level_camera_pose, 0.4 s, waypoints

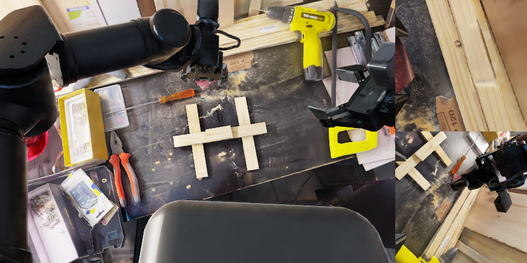R 244 601 197, -55 71 44, 62 0 78, 87. L 16 790 295, 0 100 5, 100 0 -6, 72. Camera 836, 0 98 19, 100 0 0
R561650299445571544562500578087 L504697324500600505600500494072

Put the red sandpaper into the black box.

L484680303503600507595499469069
